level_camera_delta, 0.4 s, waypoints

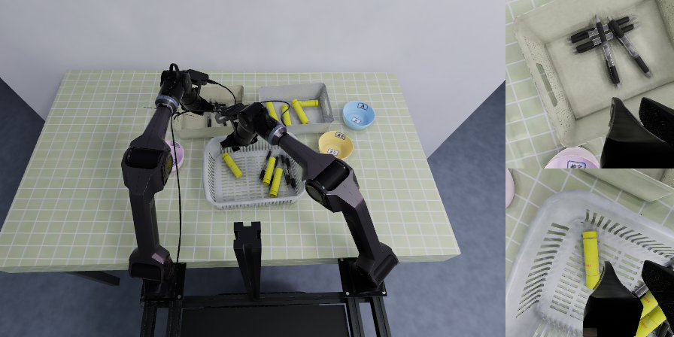R -56 786 524, -18 96 22, 87 5 48, 35. L -199 765 654, 5 94 34, 94 6 -33, 23. Camera 894, -2 87 48, 100 2 0

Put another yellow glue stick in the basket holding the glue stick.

R483517469498494493501 L500499500500500500501
